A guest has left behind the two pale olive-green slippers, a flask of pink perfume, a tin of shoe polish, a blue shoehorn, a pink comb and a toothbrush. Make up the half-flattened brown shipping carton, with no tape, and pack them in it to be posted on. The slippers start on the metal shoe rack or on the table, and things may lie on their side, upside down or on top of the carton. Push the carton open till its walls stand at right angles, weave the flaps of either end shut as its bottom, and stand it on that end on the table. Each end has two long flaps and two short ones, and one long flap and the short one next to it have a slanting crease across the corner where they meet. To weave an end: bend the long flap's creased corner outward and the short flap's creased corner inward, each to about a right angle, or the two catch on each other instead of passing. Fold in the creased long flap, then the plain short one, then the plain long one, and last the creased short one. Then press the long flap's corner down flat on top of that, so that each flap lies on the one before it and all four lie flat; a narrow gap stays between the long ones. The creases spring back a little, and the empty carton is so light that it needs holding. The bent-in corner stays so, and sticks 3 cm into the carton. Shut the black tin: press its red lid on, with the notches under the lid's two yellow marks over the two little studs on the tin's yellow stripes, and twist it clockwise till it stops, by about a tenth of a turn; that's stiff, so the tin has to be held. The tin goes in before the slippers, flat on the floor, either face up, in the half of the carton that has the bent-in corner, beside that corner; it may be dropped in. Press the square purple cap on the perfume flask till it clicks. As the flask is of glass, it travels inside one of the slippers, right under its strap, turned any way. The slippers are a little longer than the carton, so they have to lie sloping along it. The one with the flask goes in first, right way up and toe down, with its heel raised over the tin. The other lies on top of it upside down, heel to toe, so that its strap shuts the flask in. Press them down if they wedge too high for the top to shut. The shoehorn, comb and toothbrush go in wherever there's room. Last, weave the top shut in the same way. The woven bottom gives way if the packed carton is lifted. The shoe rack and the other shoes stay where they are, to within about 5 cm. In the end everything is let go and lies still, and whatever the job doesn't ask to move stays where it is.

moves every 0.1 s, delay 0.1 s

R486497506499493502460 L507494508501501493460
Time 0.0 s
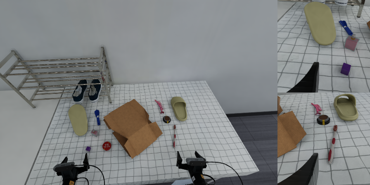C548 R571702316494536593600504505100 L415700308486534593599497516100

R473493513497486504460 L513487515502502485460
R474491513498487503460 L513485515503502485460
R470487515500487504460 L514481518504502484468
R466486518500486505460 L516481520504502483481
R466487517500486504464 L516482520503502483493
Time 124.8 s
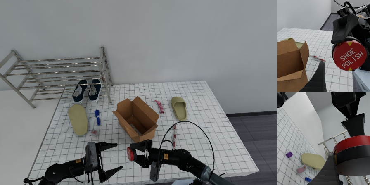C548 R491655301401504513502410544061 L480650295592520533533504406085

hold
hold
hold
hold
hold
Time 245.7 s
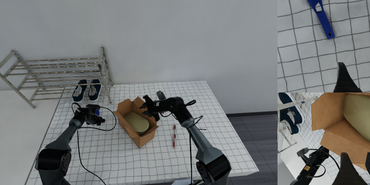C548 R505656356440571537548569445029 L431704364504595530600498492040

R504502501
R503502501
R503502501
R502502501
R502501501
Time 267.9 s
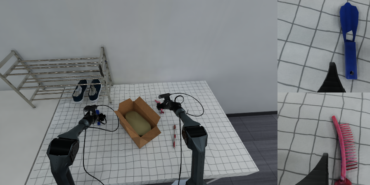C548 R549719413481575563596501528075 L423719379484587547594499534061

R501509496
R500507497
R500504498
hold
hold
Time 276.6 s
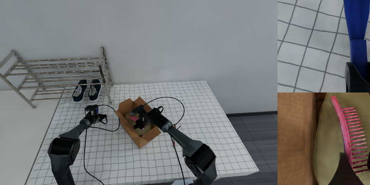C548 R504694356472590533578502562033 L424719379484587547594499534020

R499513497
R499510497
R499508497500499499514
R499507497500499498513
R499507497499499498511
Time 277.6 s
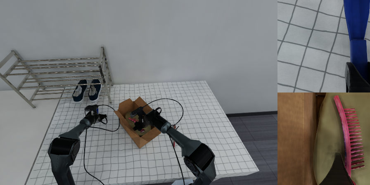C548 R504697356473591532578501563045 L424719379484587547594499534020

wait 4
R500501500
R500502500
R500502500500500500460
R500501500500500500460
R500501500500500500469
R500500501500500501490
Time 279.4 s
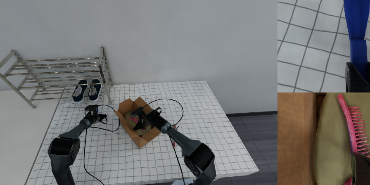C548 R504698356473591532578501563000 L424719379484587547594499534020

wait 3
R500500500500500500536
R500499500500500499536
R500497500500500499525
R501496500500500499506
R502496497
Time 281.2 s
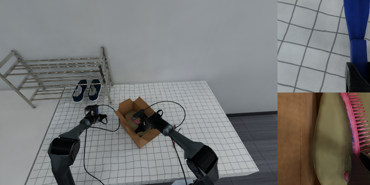C548 R506700353473591531578501563010 L424719379484587547594499534020

R500497499501500500491
R500497500501500500491
R500497500
R500498500
R500498501
R500498501
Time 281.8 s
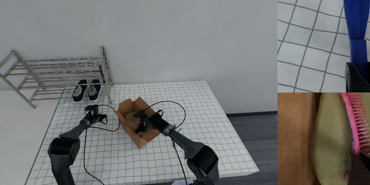C548 R507700353474591532578501563010 L424719379484587547594499534020

R499498500
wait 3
R494498508
R490496514
R488496517
R492499512
R493501509
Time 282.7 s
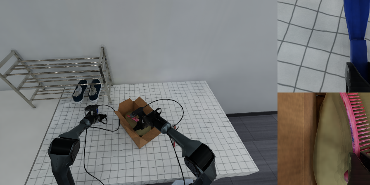C548 R503698357473591533578501563010 L424719379484587547594499534020

R494501509
R493501509
R494501509
R494501509
R494501509
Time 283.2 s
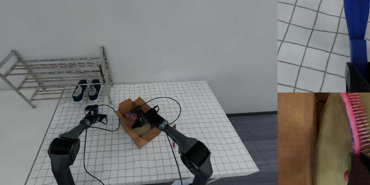C548 R501698360473591532578501563010 L424719379484587547594499534020

R495501508
R497502506
R498502504
R499502502499500500522
R499501502499500500522
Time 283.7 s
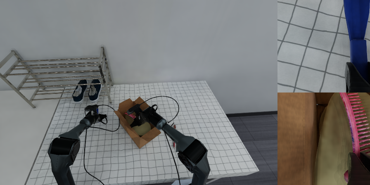C548 R500698361473591532578501563014 L424719379484587547594499534020

R499501501499500500516
R499502501
R499502500
hold
hold
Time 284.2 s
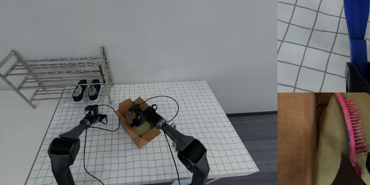C548 R499698361474591532578501563030 L424719379484587547594499534020

hold
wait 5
R500478500501500500500 L508481492501498498490
R500456501502500501500 L517461483502496497490
R506442499505502502500 L523448474503495495490
R512440496508504504500 L524444469503493493490
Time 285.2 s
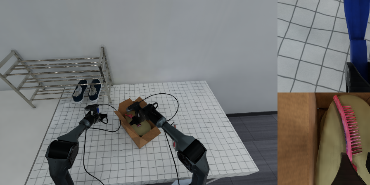C548 R499688362472590533578501563030 L429709376485586549594496535019

R524455492509508503500 L519454468502494493490
R533469491508511501500 L515462469501494494490
R540481490508514499500 L513468471501495494490
R530492494505510499500 L508480481500496496490
R530495495506511500500 L509481481500496496490
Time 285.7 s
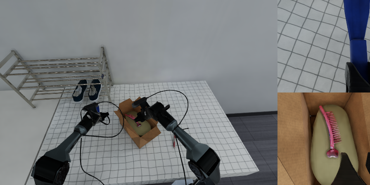C548 R509674358475586545585498552030 L437692364489585552590487541019

R533496495507512500500 L511478478500496495490
R539496493508514500500 L514472473501496493490
R530496496506510500500 L510479481501497494490
R529500497506511500517 L513479482502496493490
R532505497506512499517 L516477481502496492490
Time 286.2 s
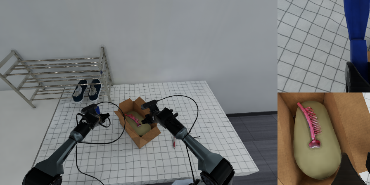C548 R521673355482583553592495540039 L442683356493585553588480544020

R538508496506515499509 L520472477502495490490
R529505498505510500500 L514478484502496492490
R529507498505511500500 L518478487502496490490
R533510496505512499500 L524476488503495488490
R537514495506514499500 L529473487504495486490
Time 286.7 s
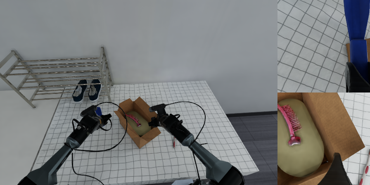C548 R533677352492581559597492523047 L450675349501584555582468547020

R540517494506515499500 L533473490503495485490
R540518493506515499500 L534475494502495485490
R540519492506515499500 L537476496502494484490
R539521492507514499500 L540482500500495485490
R539522492507513499500 L543488504498495486490
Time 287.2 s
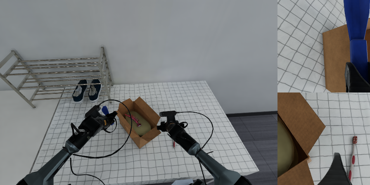C548 R549685349507577563599490501047 L464664345514579560570449550020

R538523491507513500500 L544492507496496488490
R526515494506508500500 L531496505497497492490
R523518497506507500500 L531500507496498494490
R524523498507507500500 L535503510495498494490
R529529497507509500500 L542505512494498493490
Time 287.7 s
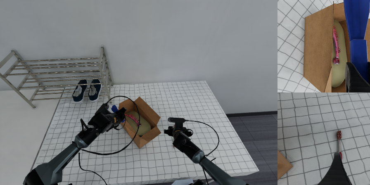C548 R561694347517572567599490486047 L479662348522579557562443554020

R521521498506507500500 L531505509495498495490
R513523503504503501500 L530509509495498496490
R508530507503501502500 L533511510495498496490
R508540509501500503500 L540514512494498496490
R505531505 L529511508496499497490
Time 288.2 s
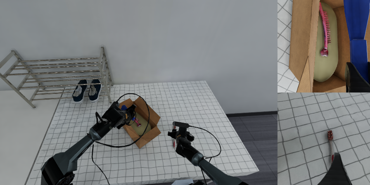C548 R568705348521569570597494477047 L493666353527581552557443559020

R501532501497498504500 L529514507495499497490
R498537497494497504500 L532515508495499497490
R497545494492498506500 L539518509494498496490
R498534494494498504500 L528515506495499498490
R499520495496499502500 L524519504495498499490
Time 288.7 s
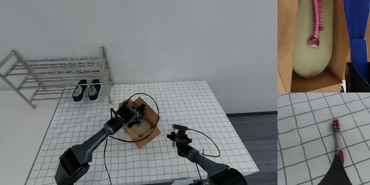C548 R567718349514574566598500479047 L506672356530583547553445564020

R500509496 L520522503495499500490
R501506495 L520524503495499500490
R502505495 L518522503496499500490
R502505495 L512514503497499499490
R501504496 L507511502
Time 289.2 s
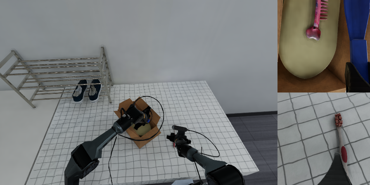C548 R567720348514575565598500479047 L512681356528586542554449567020

R501503498 L504511502499499500490
L503512503
L503513503499500501490
L503514503
L503513503499500501490
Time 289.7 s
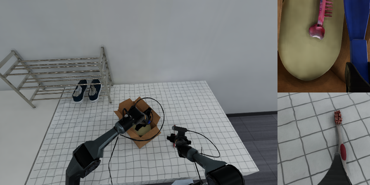C548 R567720348514575565598500480047 L512684356528587541554451569020

L502513503499499501490
L502512503
L502509503
L503507503
L503505503500500500514
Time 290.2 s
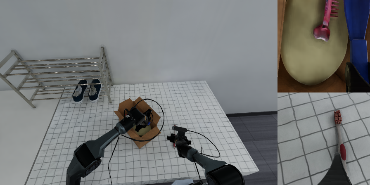C548 R567720348514575565598500480047 L512687356527588540554452569020

L502504503500500500513
L502504503500500500511
L502503503
L502502503
L502501502
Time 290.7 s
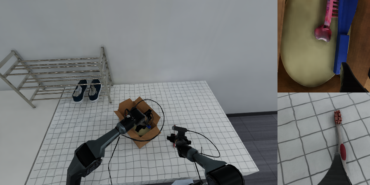C548 R567720348514575565598500480047 L513688356526588539554453570032

L501499502
L501498501
hold
hold
hold
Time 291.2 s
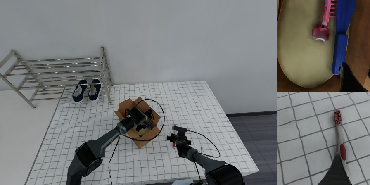C548 R567720348514575565598500480047 L513688357527588540554452569032

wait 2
R499511503 L499486500502500498500
R498520506496500500500 L498470500504501497500
R498516505496500500500 L498473500503501497500
R498507504 L496480498
R498498505 L495491498
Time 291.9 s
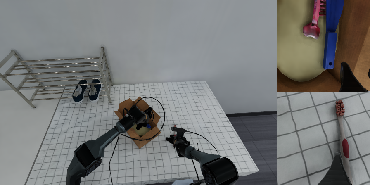C548 R567726347514579560598497480047 L514682357530585543552448567032

R498496506 L495496498
R498496506 L496497498
R498496506 L496496497
R499496504 L497496498
R499498502 L498497499
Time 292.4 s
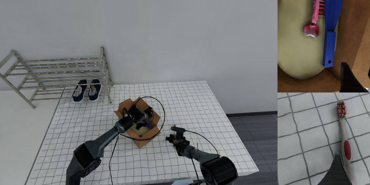C548 R566726349514578561598498480047 L513681357530586542553449567032

hold
hold
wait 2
R500503501496500502500 L493487498502502500500
R499507502492500504500 L485474497504504501500
R499508501490500504500 L483471497505504501500
